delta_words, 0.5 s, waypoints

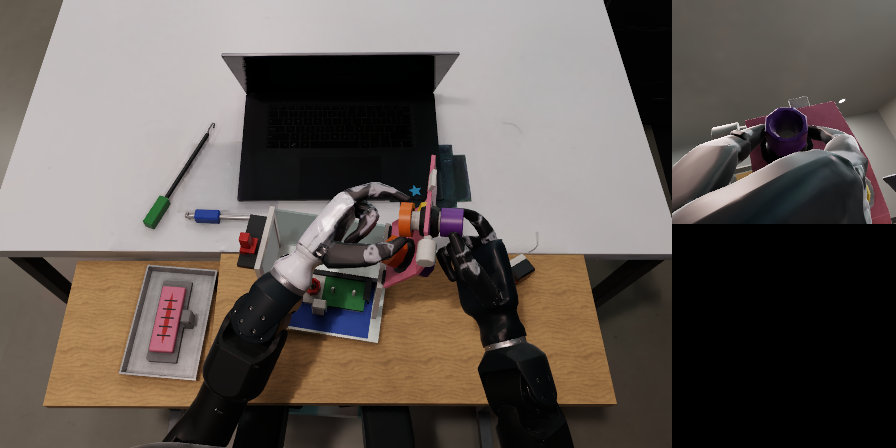R 141 585 307, -61 -73 31, 18 26 95, 33, tips 10 90 163, 11 145 178, -5 101 117, -19 108 113, -38 117 110. L 79 598 319, 96 -21 -17, 5 -47 88, 40, tips 10 98 159, 11 161 162, 26 112 111, 34 109 111, 57 108 108. Camera 880, 0 88 47, 100 0 0

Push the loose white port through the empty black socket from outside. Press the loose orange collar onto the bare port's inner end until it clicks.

R left 2 down 1 tipaway 0 close 33t500500500i500499500r500500500 L right 4 up 1 near 1 tipaway 0 close 40t500500500i500500500
